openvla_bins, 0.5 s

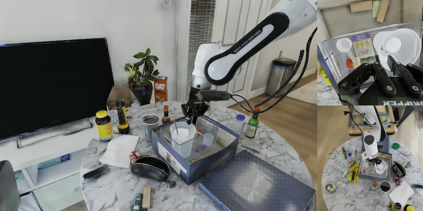R 153 75 782, -13 91 39, -92 4 -39, 26. Camera 587, -2 -89 -45

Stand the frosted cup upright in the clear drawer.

135 77 106 128 128 128 76
